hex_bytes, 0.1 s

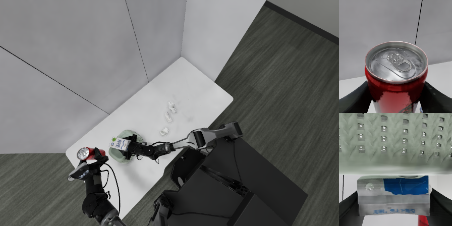R -282 744 34, -88 43 21, -22 1 -97, 64. L -382 603 -18, -51 40 76, 84 3 54, 57. Camera 875, 0 95 30, 100 0 0

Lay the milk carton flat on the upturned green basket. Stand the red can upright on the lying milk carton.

82D7FE80F8047F77F877E80080080080080080089F
